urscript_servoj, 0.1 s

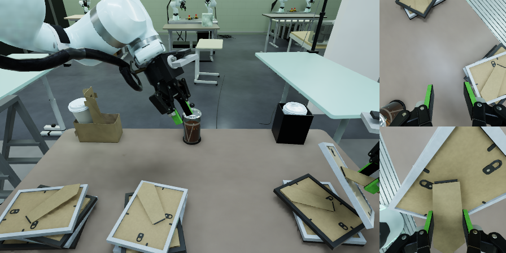R joints 15 -58 -24 -163 -2 115 -67, 302 -384 171, 12 32 -94, 95 -31 2, 48. L joints -45 5 22 -102 -35 99 109, 466 63 255, -28 -46 -84, -86 52 0, 52. Camera -68 47 565, 84 0 -54, 0 -100 0
servoj([0.2703, -1.0045, -0.4116, -2.8533, -0.0288, 2.0111, -1.1686]) # right
rq_move(118) # right
servoj([-0.7904, 0.0793, 0.3902, -1.7799, -0.6124, 1.7216, 1.9094]) # left
rq_move(107) # left

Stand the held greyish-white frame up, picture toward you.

servoj([0.4319, -0.9582, -0.4389, -2.7839, 0.0250, 2.0393, -1.2873]) # right
rq_move(230) # right
servoj([-0.7538, 0.2017, 0.3750, -1.6121, -0.7333, 1.5789, 2.0257]) # left
rq_move(108) # left
